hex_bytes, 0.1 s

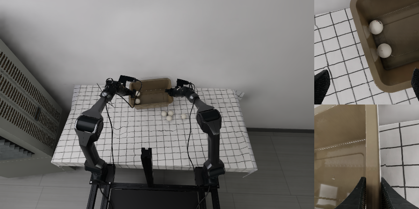R 103 954 722, -36 76 54, 92 39 7, 13. L -190 872 655, 11 88 45, 97 0 -24, 99. Camera 1053, 1 84 55, 100 -1 0

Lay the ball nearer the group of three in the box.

7EC81F8178247FD816FFF7FC7FE804800800800000
